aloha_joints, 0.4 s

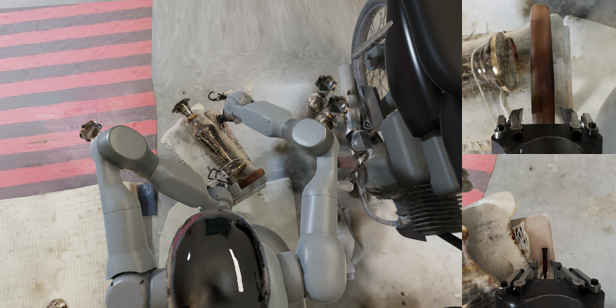R joints 29 78 -94 56 136 -39 17, 653 -10 285, 25 23 -94, 36 -93 -13, 21. L joints 140 81 -74 -120 -125 20 -50, 325 -11 298, 31 -10 -94, -86 -45 -24, 59. Camera 45 -20 1530, 34 -2 -94, -7 -100 -1
[2.443, 1.410, -1.298, -2.086, -2.179, 0.342, -0.867, 0.61, 0.504, 1.368, -1.638, 0.974, 2.365, -0.680, 0.288, 0.21]

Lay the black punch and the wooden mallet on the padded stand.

[2.419, 1.401, -1.312, -2.112, -2.202, 0.350, -0.876, 0.63, 0.528, 1.348, -1.632, 1.014, 2.379, -0.676, 0.303, 0.22]
